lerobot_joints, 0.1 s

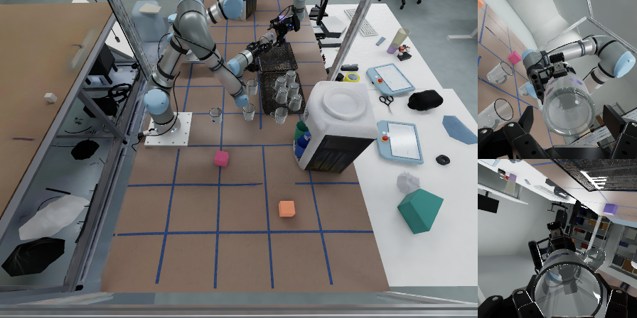R joints 100 -54 116 -242 -50 162, 580 43 284, 64 77 0, -74 61 -30, 73. L joints -87 -152 -27 -180 43 121, 608 77 283, -64 -77 0, -41 34 85, 87. Camera 432 -1123 1004, -2 48 -88, 100 0 -2
{"right_j1.pos": 100.2, "right_j2.pos": -53.8, "right_j3.pos": 115.7, "right_j4.pos": -242.3, "right_j5.pos": -50.2, "right_j6.pos": 161.8, "right_grip.pos": 84, "left_j1.pos": -86.9, "left_j2.pos": -152.3, "left_j3.pos": -26.7, "left_j4.pos": -179.7, "left_j5.pos": 43.1, "left_j6.pos": 121.4, "left_grip.pos": 99}

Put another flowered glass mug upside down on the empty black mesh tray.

{"right_j1.pos": 100.8, "right_j2.pos": -53.3, "right_j3.pos": 114.4, "right_j4.pos": -241.6, "right_j5.pos": -50.9, "right_j6.pos": 161.7, "right_grip.pos": 38, "left_j1.pos": -87.4, "left_j2.pos": -150.8, "left_j3.pos": -29.5, "left_j4.pos": -178.4, "left_j5.pos": 42.6, "left_j6.pos": 121.3, "left_grip.pos": 54}
